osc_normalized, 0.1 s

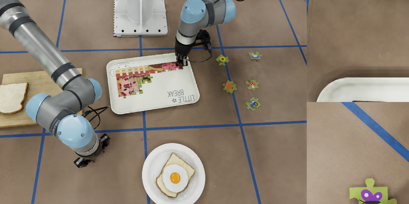R 692 -196 12, 0 0 -100, -67 75 0, 45. L 303 163 17, 0 0 -100, 99 11 0, 0. Camera 852 -40 828, -41 8 -91, 8 100 5

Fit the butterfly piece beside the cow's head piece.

[-0.002, 0.002, 0.039, 0.000, 0.000, 0.000, 0.13, 0.000, 0.000, 0.000, 0.000, 0.000, 0.000, 1.00]
